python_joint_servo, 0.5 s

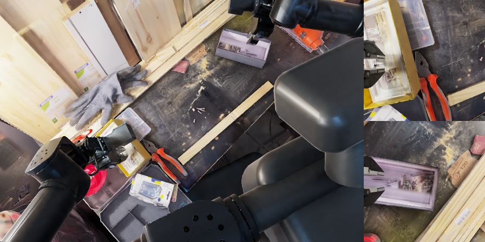R joints -45 -41 58 -106 -9 88 49, 441 -219 95, 7 12 -99, 82 -57 -1, 18. L joints -81 89 -120 -119 16 16 -44, 273 343 73, -2 -34 -94, -100 0 1, 15. Camera 63 232 956, 24 -12 -96, -44 -90 0
right.servo_j([-0.785, -0.714, 1.011, -1.858, -0.151, 1.531, 0.856])
right.gripper.move(0.018)
left.servo_j([-1.411, 1.561, -2.100, -2.080, 0.274, 0.282, -0.773])
left.gripper.move(0.015)

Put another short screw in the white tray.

right.gripper.move(0.019)
left.servo_j([-1.517, 1.468, -1.977, -2.447, 0.672, 0.949, -0.518])
left.gripper.move(0.016)
